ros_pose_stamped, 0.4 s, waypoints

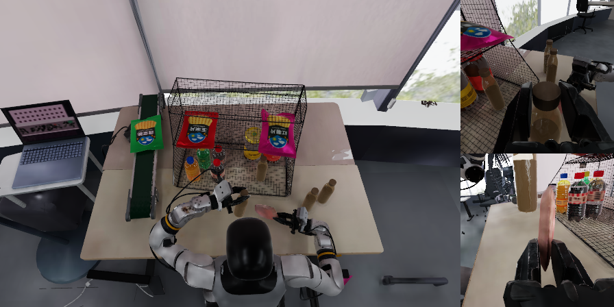R 224 -132 100, 32 95 -2, 95 -32 -8, 10. L 254 -10 260, 32 -93 -18, -95 -33 -1, 26. Camera -156 47 1129, 55 -1 -83, -4 -100 -1
right_pose: {position: {x: 0.2243, y: -0.1320, z: 0.0997}, orientation: {x: -0.595, y: -0.395, z: -0.551, w: 0.431}}
right_gripper: {position: 0.0105}
left_pose: {position: {x: 0.2538, y: -0.0104, z: 0.2600}, orientation: {x: 0.622, y: -0.449, z: 0.525, w: 0.369}}
left_gripper: {position: 0.0261}

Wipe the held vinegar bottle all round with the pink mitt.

right_pose: {position: {x: 0.1936, y: -0.1033, z: 0.1466}, orientation: {x: -0.643, y: -0.295, z: -0.572, w: 0.416}}
right_gripper: {position: 0.0000}
left_pose: {position: {x: 0.2889, y: -0.0189, z: 0.2571}, orientation: {x: 0.684, y: -0.354, z: 0.566, w: 0.295}}
left_gripper: {position: 0.0000}
